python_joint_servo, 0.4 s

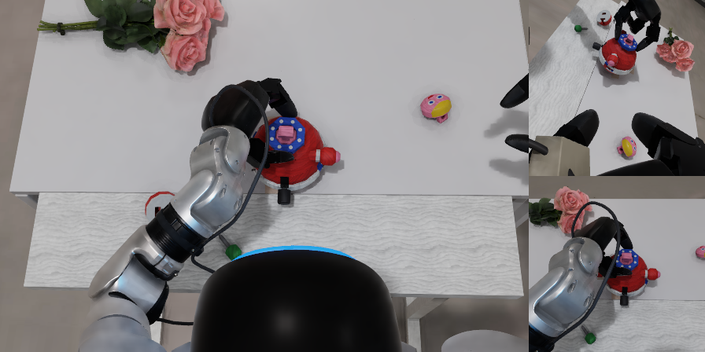R joints -42 -88 58 21 45 -39 1, 299 -250 204, 13 82 -55, 89 15 43, 31, tips -10 57 127, -14 96 124, -48 36 55. L joints -44 19 -36 -2 19 54 -6, 336 10 109, -6 -70 -71, 100 -10 1, 48, tips 22 55 125, 21 112 131, 51 47 52. Camera -1 2 845, 35 5 -93, -1 -100 -6
right.servo_j([-0.732, -1.540, 1.004, 0.371, 0.791, -0.676, 0.018])
right.gripper.move(0.031)
right.move_thumb(-0.010, 0.057, 0.127)
right.move_index(-0.014, 0.096, 0.124)
right.move_middle(-0.048, 0.036, 0.055)
left.servo_j([-0.762, 0.333, -0.631, -0.043, 0.327, 0.937, -0.106])
left.gripper.move(0.048)
left.move_thumb(0.022, 0.055, 0.125)
left.move_index(0.021, 0.112, 0.131)
left.move_middle(0.051, 0.047, 0.052)

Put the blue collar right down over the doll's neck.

right.gripper.move(0.037)
right.move_thumb(-0.010, 0.058, 0.127)
right.move_index(-0.014, 0.095, 0.124)
left.servo_j([-0.761, 0.333, -0.633, -0.044, 0.324, 0.939, -0.100])
left.gripper.move(0.049)
left.move_index(0.021, 0.113, 0.131)
